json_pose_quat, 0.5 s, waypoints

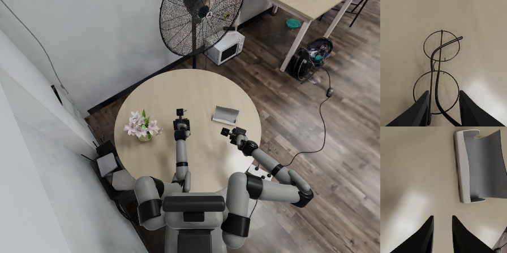R 476 -238 108, 63 20 -75, 76 -37 53, 19. L 603 74 61, 78 -2 -62, 3 -100 7, 31. Camera -82 -3 1201, 49 2 -87, 0 -100 -2
{"right": {"position": [0.476, -0.238, 0.108], "rotation": [0.110, 0.756, 0.552, 0.334], "gripper": 0.019}, "left": {"position": [0.603, 0.074, 0.061], "rotation": [0.026, 0.900, 0.028, 0.434], "gripper": 0.031}}

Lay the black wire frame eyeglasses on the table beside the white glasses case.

{"right": {"position": [0.404, -0.252, 0.100], "rotation": [-0.031, 0.760, 0.565, 0.321], "gripper": 0.020}, "left": {"position": [0.575, 0.063, 0.050], "rotation": [0.070, 0.880, -0.121, 0.454], "gripper": 0.026}}
